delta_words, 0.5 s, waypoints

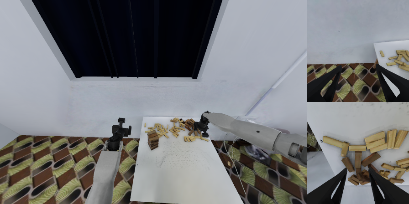R 418 703 477, 1 99 11, -100 0 7, 55. L -237 582 430, -7 46 89, 99 15 0, 89. Base. Camera 769, 0 61 79, 100 0 0

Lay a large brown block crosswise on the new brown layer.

R right 1 down 19 near 1 tipaway 0 open 1 L right 0 tipaway 0 B500500500
